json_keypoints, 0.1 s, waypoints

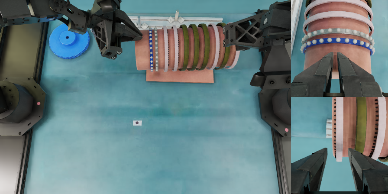R 127 -235 229, 35 1 -94, -5 100 -1, 27. L 148 35 218, 4 -82 -57, -100 -5 0, 0. Camera -149 2 690, 26 3 -96, 1 -100 -2
{"right": {"points": [85.5, -236.0, 341.8, 128.6, -258.6, 229.7, 126.1, -211.5, 229.1]}, "left": {"points": [143.0, 133.2, 286.7, 138.3, 34.3, 218.1, 158.3, 35.4, 218.1]}}

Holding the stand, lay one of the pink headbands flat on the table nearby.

{"right": {"points": [91.0, -238.4, 320.9, 133.5, -261.0, 208.6, 131.0, -214.9, 207.8]}, "left": {"points": [145.1, 128.3, 278.7, 139.9, 28.8, 211.2, 159.9, 29.7, 211.2]}}
